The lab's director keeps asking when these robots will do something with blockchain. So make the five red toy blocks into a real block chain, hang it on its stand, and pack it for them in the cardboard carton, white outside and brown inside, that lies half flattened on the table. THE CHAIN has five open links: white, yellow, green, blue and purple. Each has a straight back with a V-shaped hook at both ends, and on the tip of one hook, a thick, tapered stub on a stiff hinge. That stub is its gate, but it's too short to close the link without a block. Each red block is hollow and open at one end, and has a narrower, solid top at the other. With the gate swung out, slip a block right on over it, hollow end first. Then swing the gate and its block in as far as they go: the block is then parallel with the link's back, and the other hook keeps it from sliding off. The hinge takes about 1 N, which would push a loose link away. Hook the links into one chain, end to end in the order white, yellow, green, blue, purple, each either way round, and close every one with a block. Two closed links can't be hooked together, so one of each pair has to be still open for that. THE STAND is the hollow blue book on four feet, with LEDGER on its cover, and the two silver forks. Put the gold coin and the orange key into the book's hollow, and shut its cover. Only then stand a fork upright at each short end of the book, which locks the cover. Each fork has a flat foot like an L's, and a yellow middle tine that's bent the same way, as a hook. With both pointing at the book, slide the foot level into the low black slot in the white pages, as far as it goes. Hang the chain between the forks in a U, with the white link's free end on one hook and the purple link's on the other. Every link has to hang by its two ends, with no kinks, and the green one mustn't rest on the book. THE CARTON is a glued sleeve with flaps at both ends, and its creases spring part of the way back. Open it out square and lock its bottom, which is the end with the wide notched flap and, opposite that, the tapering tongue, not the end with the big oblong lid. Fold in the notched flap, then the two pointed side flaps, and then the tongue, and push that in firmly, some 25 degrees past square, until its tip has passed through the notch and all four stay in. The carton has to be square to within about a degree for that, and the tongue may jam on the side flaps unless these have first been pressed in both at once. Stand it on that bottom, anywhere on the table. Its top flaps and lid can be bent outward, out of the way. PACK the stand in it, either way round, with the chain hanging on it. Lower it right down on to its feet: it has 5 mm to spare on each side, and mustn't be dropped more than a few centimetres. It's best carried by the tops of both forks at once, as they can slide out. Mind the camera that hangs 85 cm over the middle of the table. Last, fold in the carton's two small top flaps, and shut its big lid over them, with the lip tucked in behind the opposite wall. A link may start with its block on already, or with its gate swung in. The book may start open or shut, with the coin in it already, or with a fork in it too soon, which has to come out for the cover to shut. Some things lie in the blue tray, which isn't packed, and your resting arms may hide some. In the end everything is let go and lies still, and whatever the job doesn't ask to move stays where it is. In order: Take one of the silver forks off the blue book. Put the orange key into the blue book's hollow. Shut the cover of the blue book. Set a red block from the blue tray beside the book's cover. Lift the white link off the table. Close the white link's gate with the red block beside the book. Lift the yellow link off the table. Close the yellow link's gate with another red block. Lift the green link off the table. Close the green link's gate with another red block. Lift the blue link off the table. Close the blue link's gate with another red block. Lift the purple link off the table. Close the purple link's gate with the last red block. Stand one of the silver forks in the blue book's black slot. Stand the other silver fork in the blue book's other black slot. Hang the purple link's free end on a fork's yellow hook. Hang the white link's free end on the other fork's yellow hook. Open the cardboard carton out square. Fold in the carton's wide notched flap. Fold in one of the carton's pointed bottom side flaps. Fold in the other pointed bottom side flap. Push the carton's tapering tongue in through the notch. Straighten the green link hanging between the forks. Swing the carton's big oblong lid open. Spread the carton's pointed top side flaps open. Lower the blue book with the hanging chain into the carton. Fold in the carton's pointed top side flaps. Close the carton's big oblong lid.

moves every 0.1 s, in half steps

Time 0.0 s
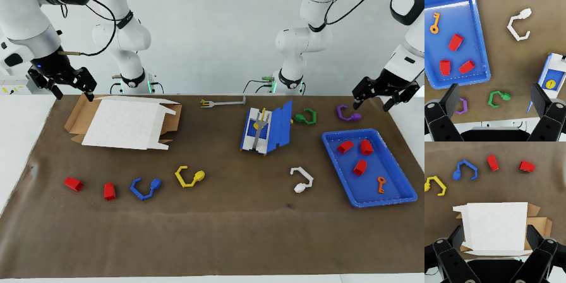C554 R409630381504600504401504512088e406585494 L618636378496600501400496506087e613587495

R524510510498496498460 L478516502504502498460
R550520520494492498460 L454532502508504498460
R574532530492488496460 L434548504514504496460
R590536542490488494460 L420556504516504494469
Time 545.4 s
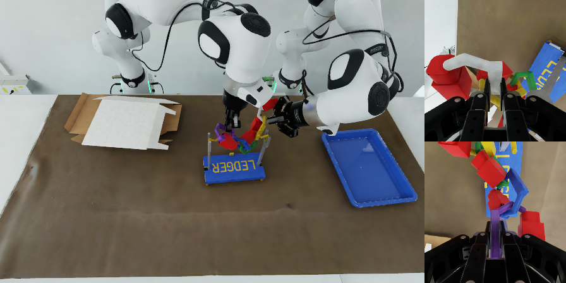C554 R517659379491600499507499400014e442610465 L552662391458577547527560425014e611596472

R492518502500496504490 L504506496
R492518502500496504490 L504504496
R494516502500496504490 L506504496
R492516502500496504490 L504504496
R492516502500496504490 L504504496
R492516502500496504490 L504504496
R492516502500496504490 L504504496
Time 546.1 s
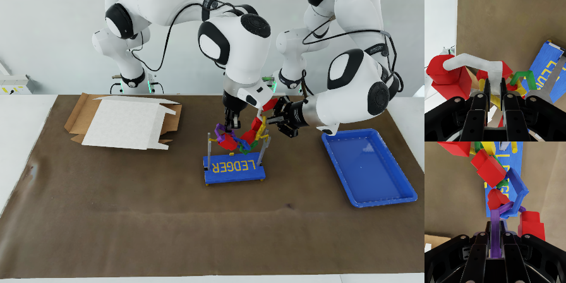C554 R516660379491600498507499400014e442610465 L552662390458578547527560425014e611596472

R492516502500496504490 L504504496
R494512504 L504504498
R496508504 L504502500
R498502504
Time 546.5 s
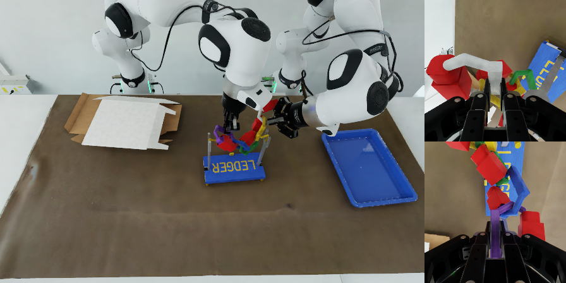C554 R515662379489599498508499400014e441609465 L553662390459578547526559424014e611596472

hold
hold
hold
hold
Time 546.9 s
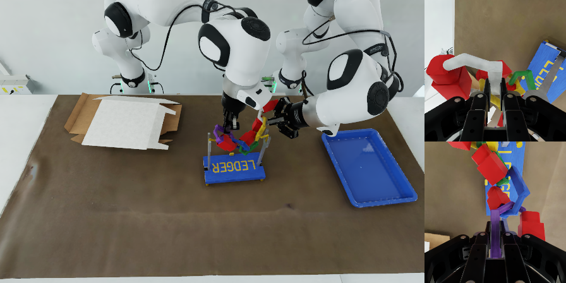C554 R515662379489599498509499400014e441609466 L553662390459578547526559424014e611596472

hold
hold
R502510500 L500502502
R502518500 L500504502
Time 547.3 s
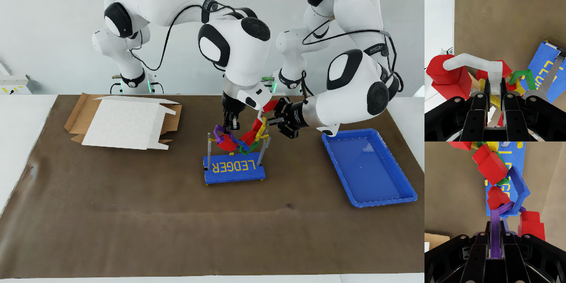C554 R516662379489599498509499400014e441609466 L553663390459579546526559423014e611596472

R500524500 L502506502
R500526500 L502508504
R498526502 L502510504
R498524502 L500512504
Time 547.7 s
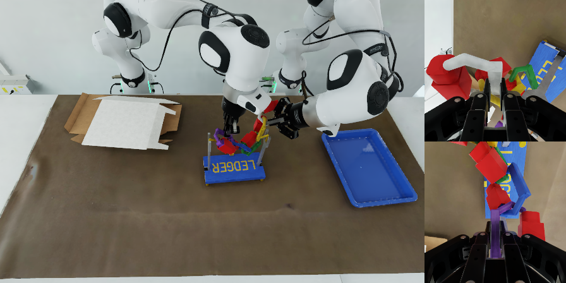C554 R516666379489599498510499400014e440609466 L553663389459579546526558423014e611596472

R498516502 L500512504
R498514502 L500512506
R500512502 L500514506
R500512502 L500514506
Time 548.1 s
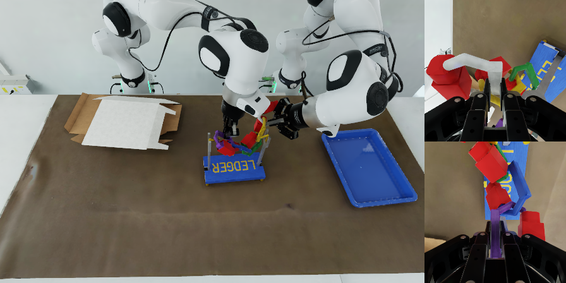C554 R516669379489599498510499401014e440608466 L553663389459579546526558423014e611596472

R500514502 L500514506
R500516502 L500514506
R500514502 L500512506
R500508502 L500512506
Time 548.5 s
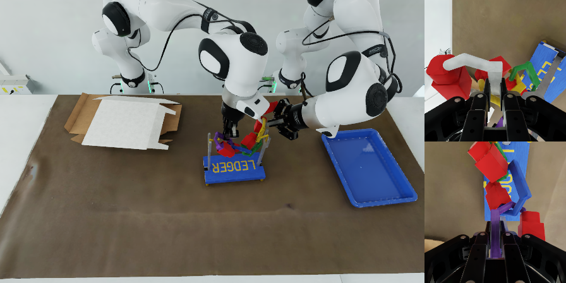C554 R516671379489599498511499401014e440608466 L553664389459579546526558423014e611596472

R500506502 L500510506
R500506502 L500510506
R502506502 L500508506
R502506502 L500508506
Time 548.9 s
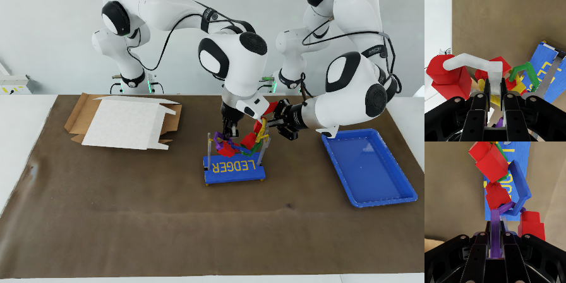C554 R515671379489599498511499401014e439608466 L553665389459579546526558423014e611596472

R502506500 L500506504
R502504500 L500504504
R502504500 L500504504
R502504500 L500504504
R502504500 L500504504
R502504500 L500504504
R502504500 L500504504
R502504500 L500504504
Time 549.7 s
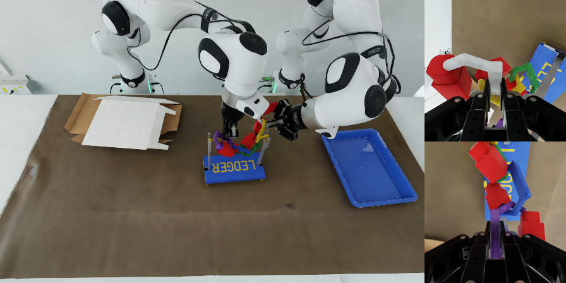C554 R515671379489599498510499401014e439608466 L553665390459579546526559423014e611596472

R502504500
R502504500
R502504500
R502504500
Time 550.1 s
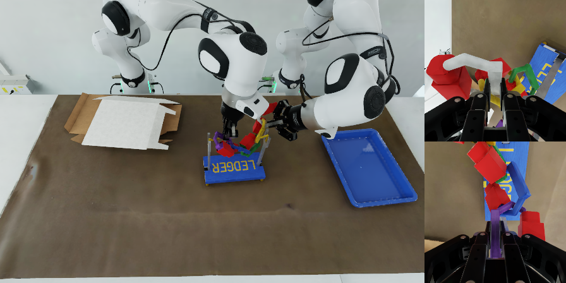C554 R515671379489599498509499400014e439608466 L553666390460579546526559423014e611596472

R502504500
R502504500
R502504500
R502504500
R502504500
R502504500
R502504500
R502504500
R502504500
R502504500
R502504500
R502504500502500500514
R502504500502500500511
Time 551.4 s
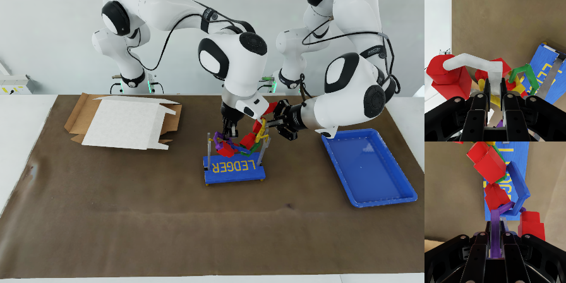C554 R515671379489599498509499400018e439608466 L553665390460579546526559423013e611596472

R502504502502500500511
hold
R502492500
R504484500
